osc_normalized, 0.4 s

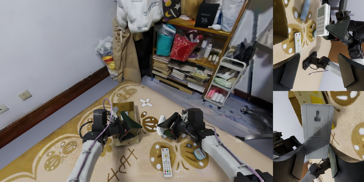R 300 -72 173, 55 63 -54, -31 -45 -84, 50. L 264 70 216, 44 -81 -38, 5 -40 91, 86. Camera -91 64 866, 70 0 -72, -1 -100 -1

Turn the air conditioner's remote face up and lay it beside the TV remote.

[-0.074, 0.042, 0.109, 0.252, -0.101, 0.093, 0.82, 0.072, -0.111, 0.034, -0.234, 0.001, 0.006, -0.99]
